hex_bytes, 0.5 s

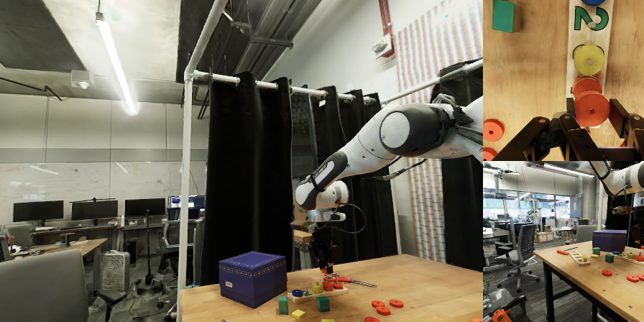R 294 284 907, 0 100 -2, -26 2 96, 36. Camera 369, 1 -14 99, 100 5 0

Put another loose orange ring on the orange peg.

7F9801884800800800FFF
